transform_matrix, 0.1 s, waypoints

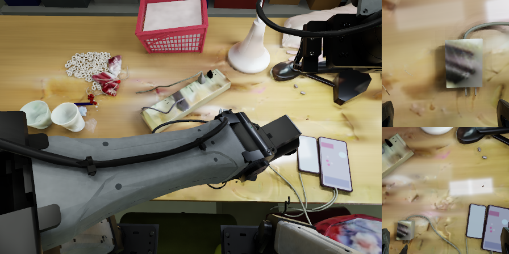R 277 -230 309, 48 -2 -88, -2 -100 1, 98. L 179 -74 80, 30 1 -95, -11 -99 -5, 91. Camera 19 -5 559, 47 1 -88, 1 -100 0
right matrix: 0.878 -0.017 0.478 0.277 -0.010 -1.000 -0.016 -0.230 0.478 0.009 -0.878 0.309; gripper: 0.098
left matrix: 0.946 -0.113 0.304 0.179 -0.121 -0.993 0.009 -0.074 0.300 -0.045 -0.953 0.080; gripper: 0.091

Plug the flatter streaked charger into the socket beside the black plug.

left matrix: 0.940 -0.078 0.332 0.184 -0.078 -0.997 -0.013 -0.094 0.332 -0.014 -0.943 0.083
